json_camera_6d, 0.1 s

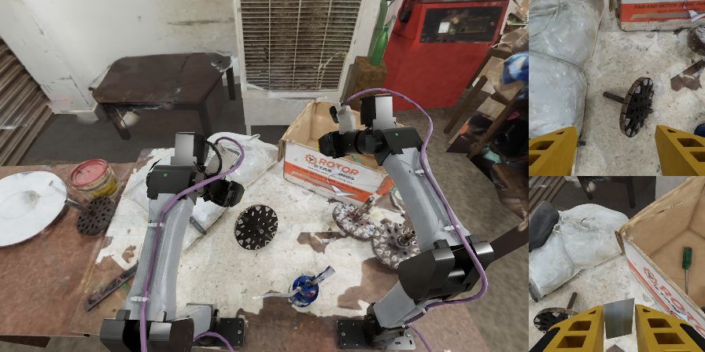R 171 -92 728, -48 -9 87, 86 -22 45, 20. L -98 30 684, 34 8 94, 86 39 -34, 58. Camera 840, -1 -63 -78
{"right": {"position": [0.171, -0.092, 0.728], "rotation": [-0.153, -0.972, -0.181, 0.863, -0.220, 0.454], "gripper": 0.020}, "left": {"position": [-0.098, 0.030, 0.684], "rotation": [0.391, -0.918, -0.059, 0.856, 0.387, -0.344], "gripper": 0.058}}

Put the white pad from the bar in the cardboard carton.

{"right": {"position": [0.224, -0.141, 0.766], "rotation": [0.193, -0.977, -0.088, 0.940, 0.158, 0.303], "gripper": 0.016}, "left": {"position": [-0.124, 0.042, 0.678], "rotation": [0.285, -0.957, 0.053, 0.935, 0.266, -0.237], "gripper": 0.058}}
